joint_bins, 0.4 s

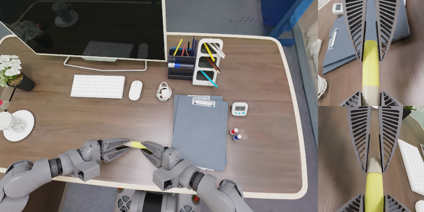R joints -45 -37 -47 -79 2 8 45, 389 39 118, 36 79 -49, 82 -1 58, 23. L joints 53 47 31 -85 3 -7 -56, 392 114 116, 42 -66 -62, -82 2 -58, 22. Base. Camera 348 -80 787, 31 11 -94, 12 -99 -8

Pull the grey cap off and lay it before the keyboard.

128 129 128 128 128 128 128 18 128 134 124 142 121 109 124 19 128 128 128
